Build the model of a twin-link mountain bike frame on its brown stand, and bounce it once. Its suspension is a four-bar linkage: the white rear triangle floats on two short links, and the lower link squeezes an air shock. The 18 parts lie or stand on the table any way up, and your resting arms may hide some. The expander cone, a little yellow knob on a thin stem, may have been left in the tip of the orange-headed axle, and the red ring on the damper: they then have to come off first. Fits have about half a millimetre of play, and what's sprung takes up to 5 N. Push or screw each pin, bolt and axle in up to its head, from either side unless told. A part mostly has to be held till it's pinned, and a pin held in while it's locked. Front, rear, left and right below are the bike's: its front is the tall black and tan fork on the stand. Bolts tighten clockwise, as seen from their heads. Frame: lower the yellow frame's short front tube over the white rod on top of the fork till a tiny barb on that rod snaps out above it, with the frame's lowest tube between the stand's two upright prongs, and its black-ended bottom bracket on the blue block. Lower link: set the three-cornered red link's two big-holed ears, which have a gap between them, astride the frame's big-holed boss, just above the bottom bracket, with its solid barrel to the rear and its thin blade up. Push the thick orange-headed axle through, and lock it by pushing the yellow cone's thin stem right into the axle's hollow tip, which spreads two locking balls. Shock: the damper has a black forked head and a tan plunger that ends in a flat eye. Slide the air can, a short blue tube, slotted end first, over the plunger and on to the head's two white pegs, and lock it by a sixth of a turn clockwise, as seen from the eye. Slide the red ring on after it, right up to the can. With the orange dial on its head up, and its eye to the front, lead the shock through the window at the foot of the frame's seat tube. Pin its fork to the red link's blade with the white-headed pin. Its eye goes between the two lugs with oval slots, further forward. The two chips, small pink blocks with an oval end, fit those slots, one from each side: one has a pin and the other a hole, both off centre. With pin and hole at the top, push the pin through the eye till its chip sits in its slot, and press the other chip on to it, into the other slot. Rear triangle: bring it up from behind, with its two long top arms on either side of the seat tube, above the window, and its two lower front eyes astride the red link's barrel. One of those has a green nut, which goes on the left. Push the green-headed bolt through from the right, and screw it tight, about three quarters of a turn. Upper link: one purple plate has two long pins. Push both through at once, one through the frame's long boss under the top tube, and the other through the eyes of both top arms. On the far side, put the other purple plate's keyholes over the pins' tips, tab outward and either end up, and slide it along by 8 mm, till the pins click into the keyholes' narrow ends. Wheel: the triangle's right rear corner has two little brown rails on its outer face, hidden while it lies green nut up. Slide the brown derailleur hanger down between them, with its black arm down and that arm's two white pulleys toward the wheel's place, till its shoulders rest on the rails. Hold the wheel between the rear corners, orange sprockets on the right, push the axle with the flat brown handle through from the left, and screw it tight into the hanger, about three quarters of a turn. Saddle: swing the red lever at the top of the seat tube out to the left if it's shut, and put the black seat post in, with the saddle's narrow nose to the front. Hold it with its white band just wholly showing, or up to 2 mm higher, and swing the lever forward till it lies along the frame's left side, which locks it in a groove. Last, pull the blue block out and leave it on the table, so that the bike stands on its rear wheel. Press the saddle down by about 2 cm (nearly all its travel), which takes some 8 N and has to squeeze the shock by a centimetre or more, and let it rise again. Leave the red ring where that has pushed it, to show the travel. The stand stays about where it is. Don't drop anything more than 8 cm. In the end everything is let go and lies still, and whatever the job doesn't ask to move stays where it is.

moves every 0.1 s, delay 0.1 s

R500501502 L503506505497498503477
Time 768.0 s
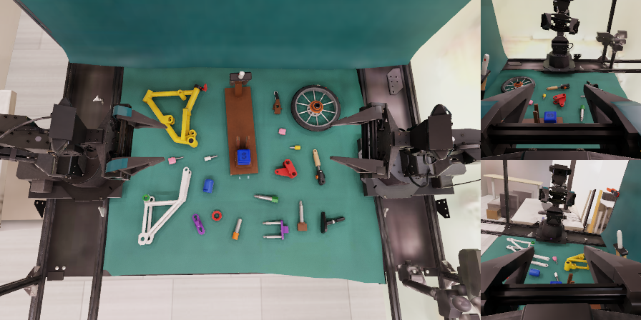C577 R547616284400498501501485599062 L463618283600499500500500400062

R500502504498500500500 L506511510494496507477
R500505508497501499500 L508517517491493510487
R500507510497501498500 L509518522489491511500
R501511511497501496500 L508516524487490511500
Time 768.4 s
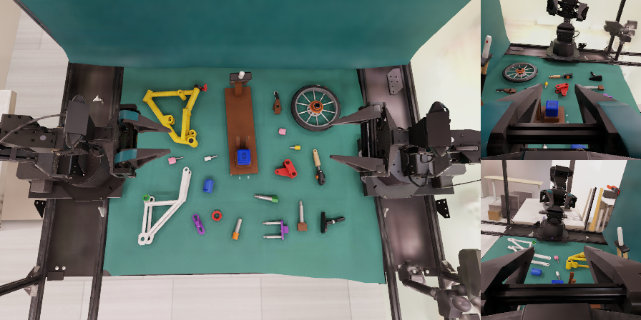C577 R547617285400499501501488599062 L465624287599510505506493400040

R501514511498501494500 L508516524486490511500
R502518511498501492500 L506517524486489511500
R503521511498501491500 L505516524487489510500
R504523512498502490500 L504517524487489510500
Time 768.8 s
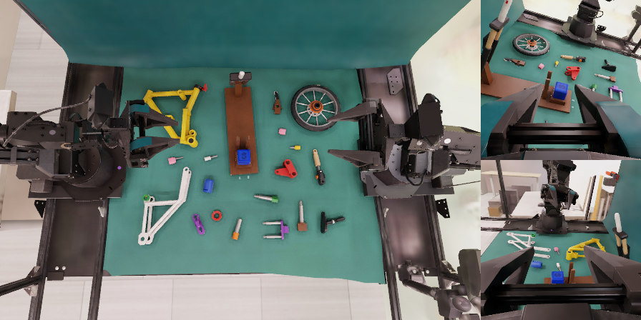C577 R548621289400505502502495600062 L466633295595527515521479404040

R504524512497503490500 L503516524487488509500
R504521511497503491500 L501516524486488509500
R504518509497503492500 L499515524486487509500
R502512506499502494500 L498515523486487508500
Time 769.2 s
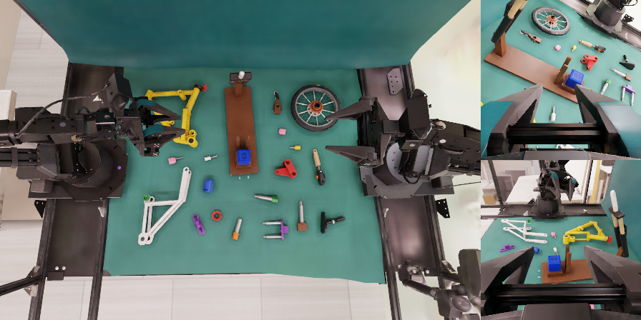C577 R550629293401516506505499600062 L466643304586545523540466415040

R500506503500501497500 L497515523487487508500
R500503502 L496514522488486507500
R499502502 L495514522488486507500
R499502502 L494514522489487507500
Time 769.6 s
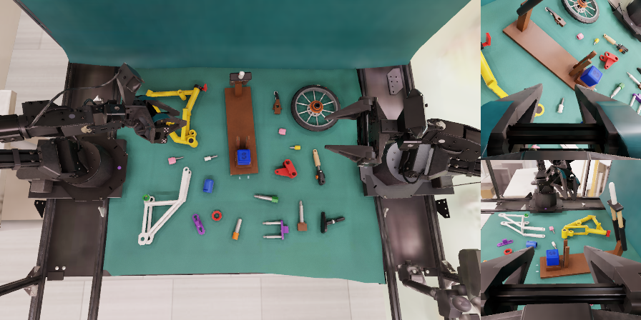C577 R550630293402518506506498600062 L464650311577557528556458429040

R499502502 L492514522489486507500
R500501502 L491513521488485507500
L491512519488486507500
L490512519488486506500
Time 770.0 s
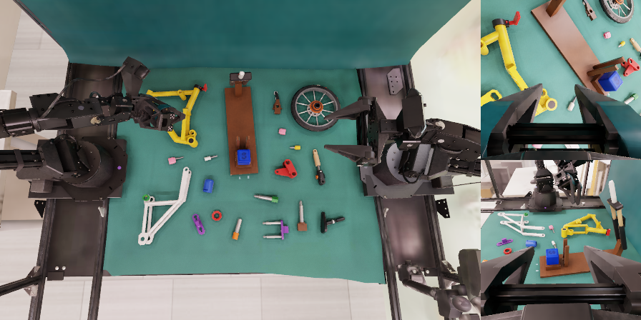C577 R550630293402519506506499600062 L460657317565570530572455447040

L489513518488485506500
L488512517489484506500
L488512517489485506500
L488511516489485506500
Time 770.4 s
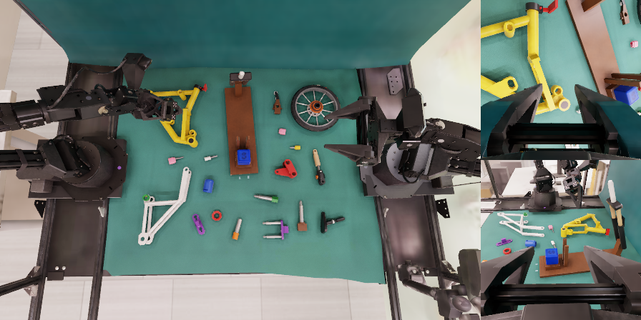C577 R550630294402519506506499600062 L455664323552580529584456469040

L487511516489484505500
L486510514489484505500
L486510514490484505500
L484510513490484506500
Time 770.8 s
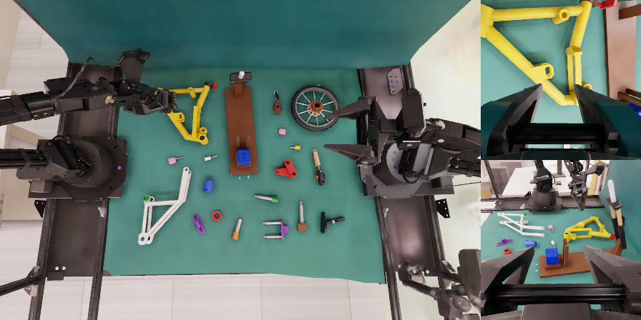C577 R550630294402519506506499600062 L449670327540588526592461493040

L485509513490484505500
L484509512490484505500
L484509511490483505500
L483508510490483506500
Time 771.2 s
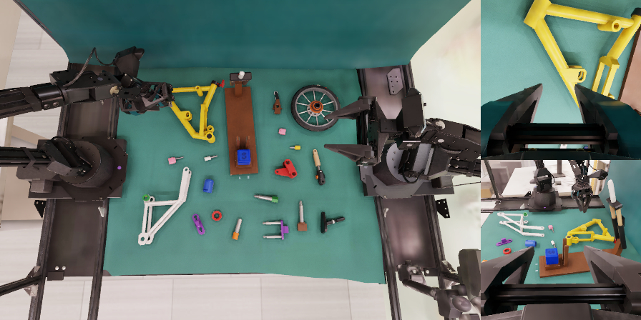C577 R550630294402519506506499600062 L443676330528594520594469517040

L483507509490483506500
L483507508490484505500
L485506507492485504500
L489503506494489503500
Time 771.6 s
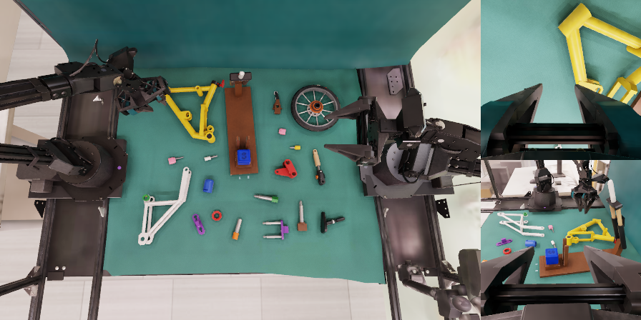C577 R550630294402519506506499600062 L436680332517598511590480539040

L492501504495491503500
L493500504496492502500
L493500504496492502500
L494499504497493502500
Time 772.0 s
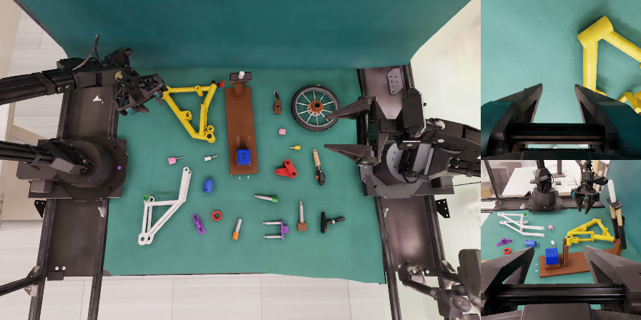C577 R550630294402519506506499600062 L432682333511599505585488551040

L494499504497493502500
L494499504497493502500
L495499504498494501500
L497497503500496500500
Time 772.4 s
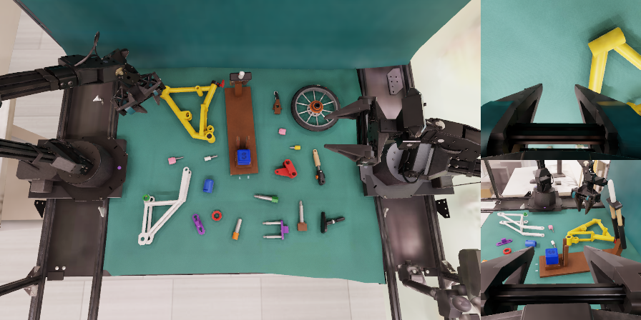C577 R550630294402519506506499600062 L430684333508600501581493558039

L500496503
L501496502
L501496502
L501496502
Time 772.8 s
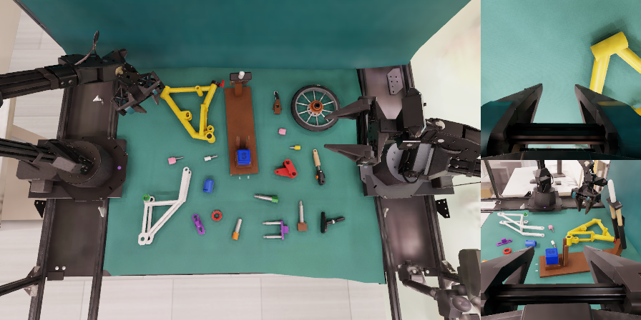C577 R550630294402519506506499600062 L430684333508600500580493559039

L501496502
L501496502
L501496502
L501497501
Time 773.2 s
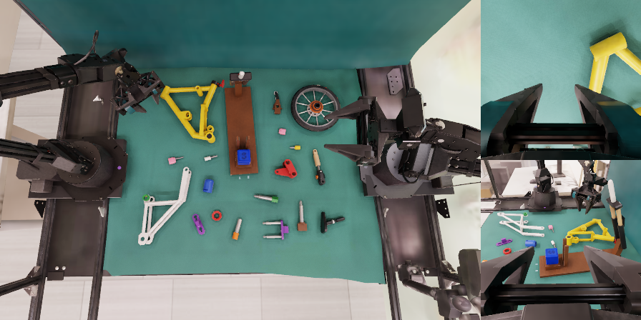C577 R550630294402519506506499600062 L430683333508600501580493560039

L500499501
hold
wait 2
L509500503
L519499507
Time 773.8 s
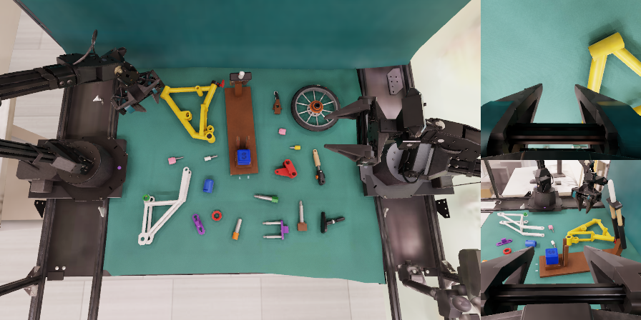C577 R550630294402519506506499600062 L430683334509600502580492560039

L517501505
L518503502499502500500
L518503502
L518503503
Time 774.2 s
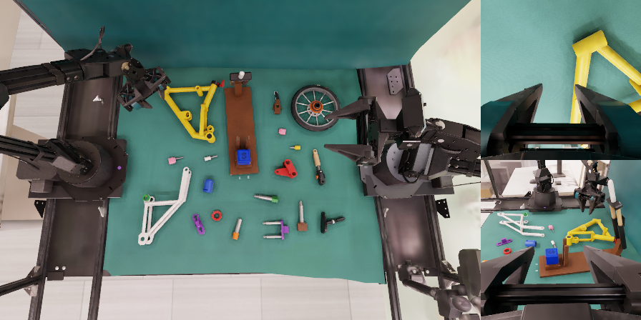C577 R550630294402519506506499600062 L436682337509600503579491560039

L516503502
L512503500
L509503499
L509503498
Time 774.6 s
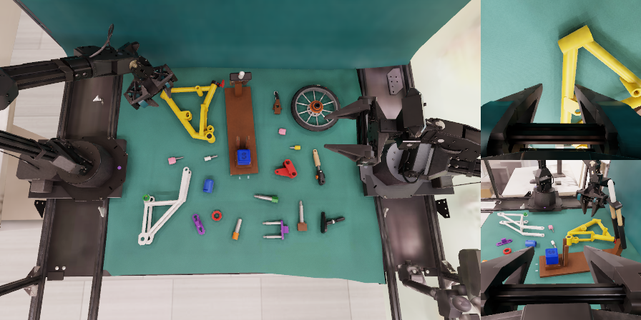C577 R550630294402519506506499600062 L440682338510599503579491560039

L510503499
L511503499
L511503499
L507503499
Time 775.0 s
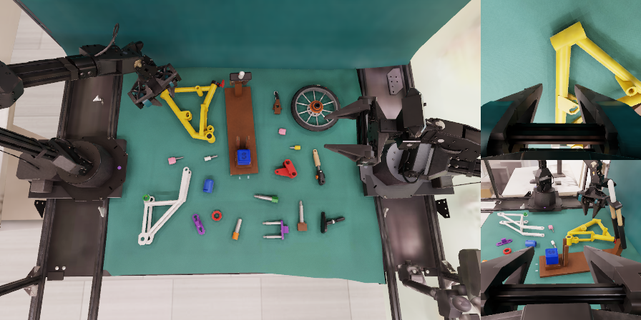C577 R550630294402519506506499600062 L443682339510599502579491560039

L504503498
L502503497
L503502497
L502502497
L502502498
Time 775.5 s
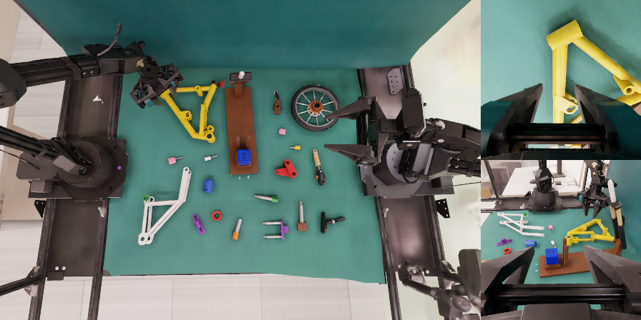C577 R550630294402519506506499600062 L444683339510600502579491560039

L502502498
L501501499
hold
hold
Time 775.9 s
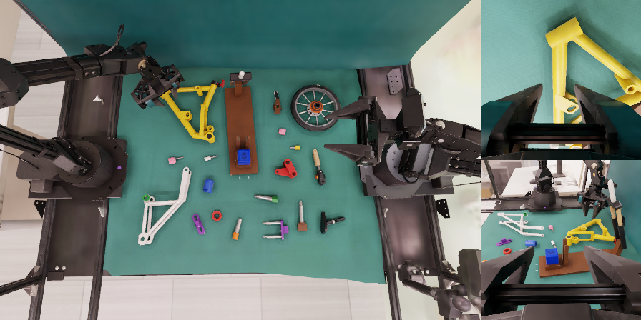C577 R550630294402519506506499600062 L444683338509600502580492560039

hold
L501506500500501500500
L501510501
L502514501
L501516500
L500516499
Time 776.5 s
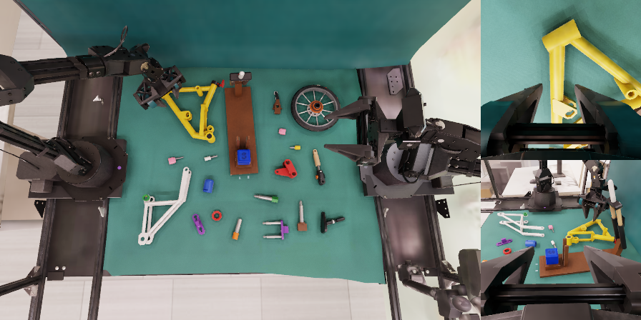C577 R550630294402519506506499600062 L445686339509600502580491560039

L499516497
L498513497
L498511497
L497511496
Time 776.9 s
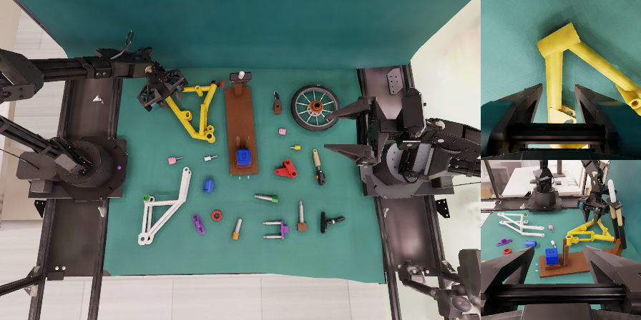C577 R550630294402519506506499600062 L446690340510600503580491560039

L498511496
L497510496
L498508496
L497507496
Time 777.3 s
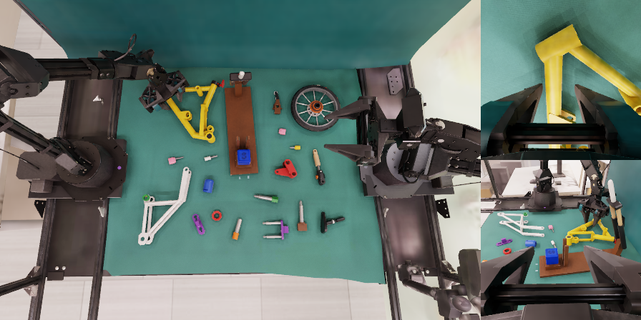C577 R550630294402519506506499600062 L446693340510600503580491560039

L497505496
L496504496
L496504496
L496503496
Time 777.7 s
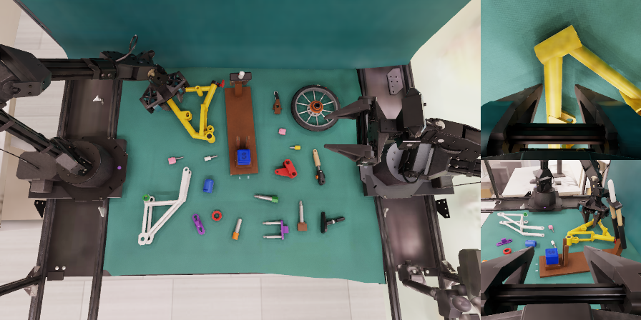C577 R550630294402519506506499600062 L446694340510600502580491559039

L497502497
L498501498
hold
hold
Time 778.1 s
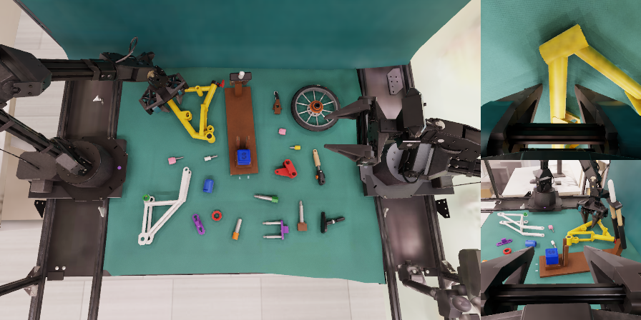C577 R550630294402519506506499600062 L445694339509600502580492559039

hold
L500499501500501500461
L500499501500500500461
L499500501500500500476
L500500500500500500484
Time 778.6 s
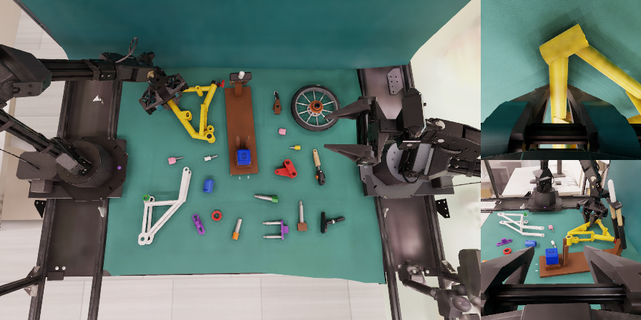C577 R550630294402519506506499600062 L445694339509600501581492558017

L500500500500500500484
L500500500500500500484
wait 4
L500491500
L500483500
L501473501
L503466504
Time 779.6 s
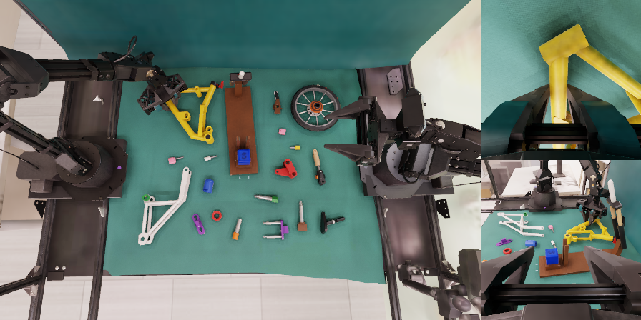C577 R550630294402519506506499600062 L444691337507600499581494558017

L509465503502495496490
L514466500502492494490
L519463494501488490490
L524459490500487488490
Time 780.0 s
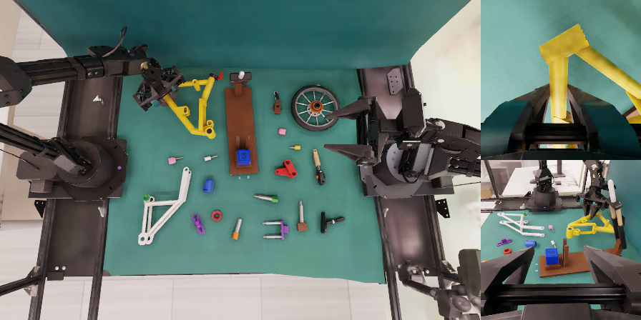C577 R550630294402519506506499600062 L446683337510599500577492564017

L526455486499485486490
L526453483498485486490
L525450480496485485490
L524450478495485485490
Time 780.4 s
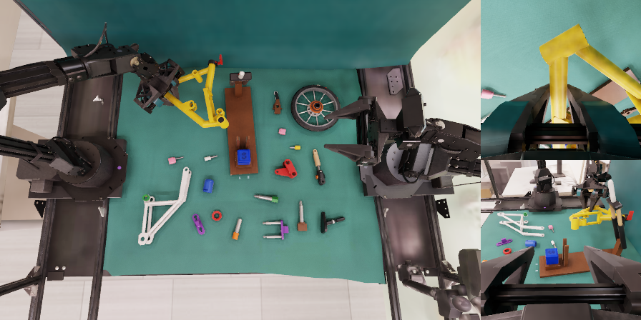C577 R550630294402519506506499600062 L453670331524597501561484577017

L521449476494486484490
L520448474493487484490
L517446471491488484490
L515446469490488484490
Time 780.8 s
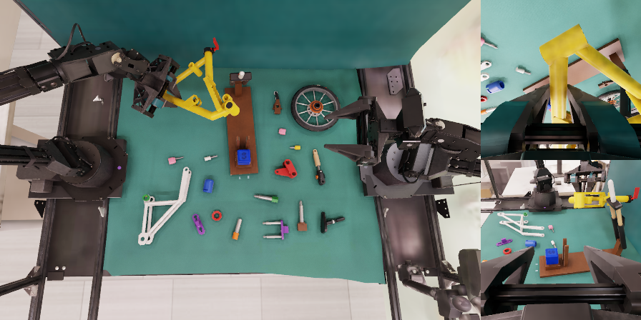C577 R550630294402519506506499600062 L458654323539592499543483589017

L512445466489489484490
L510445464488490484490
L513448465494496484490
L516452468501502483490
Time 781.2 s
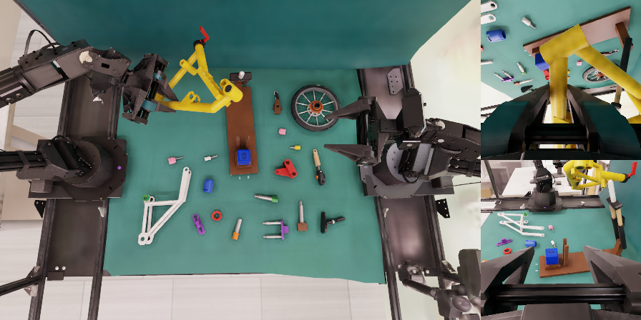C577 R550630294402519506506499600062 L462636310556582494526489596017

L520460474508507485490
L522465480512509485490
L522467482514510485490
L522466482515510485490
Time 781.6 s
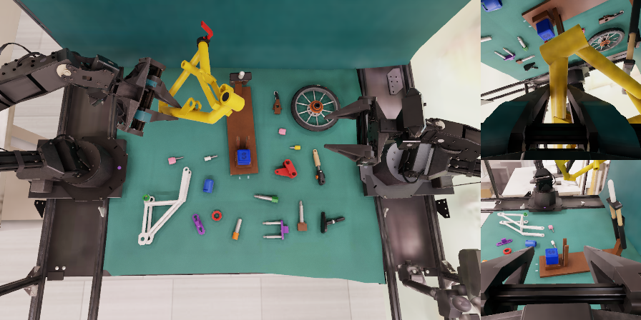C577 R550630294402519506506499600062 L468626302568573497533474591017

L521464480515510484490
L520463478514511484490
L517460477513511483490
L516460476513510483490
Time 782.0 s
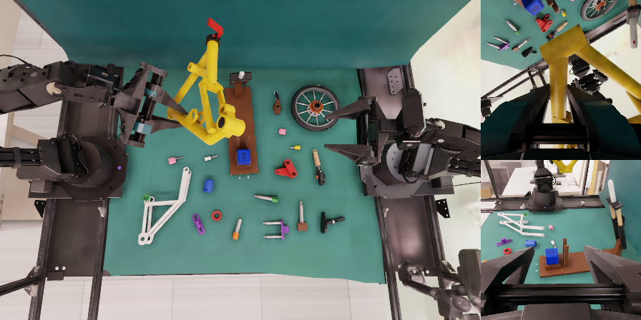C577 R550630294402519506506499600062 L473618295577563498537457582017

L514458473512510482490
L512457471511511481490
L509455471510511481490
L507454470510511481490
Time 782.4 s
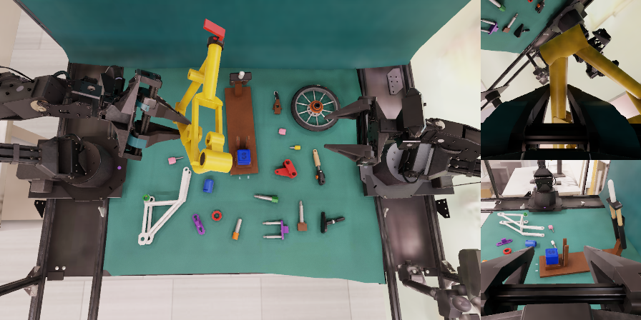C577 R550630294402519506506499600062 L477606285588547495537437569017

L508457475512509481490
L510462482513507481490
L516476499517503485490
L521488514519499489490
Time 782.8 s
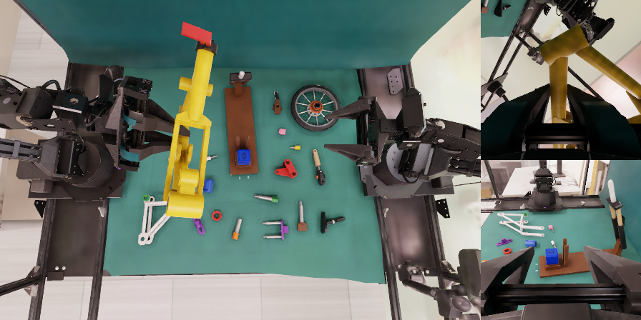C577 R550630294402519506506499600062 L480596278595530492530421554017

L525499523520496492490
L526505528521495494490
L525507528522495495490
L523508528521496495490
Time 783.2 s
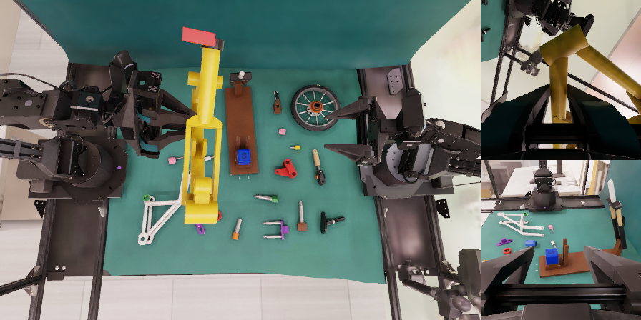C577 R550630294402519506506499600062 L486596285597525501523410537017

L522509526522497496490
L521509526521496496490
L520508525521497496490
L518508524522498496490
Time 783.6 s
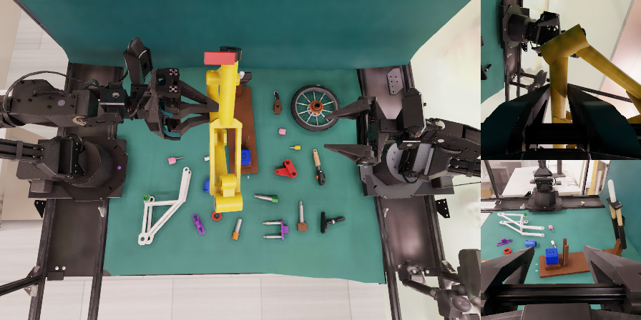C577 R550630294402519506506499600062 L493600294598520510518403513017

L517509523522498497490
L516510523522499497490
L515510521523500498490
L514511520523501498490
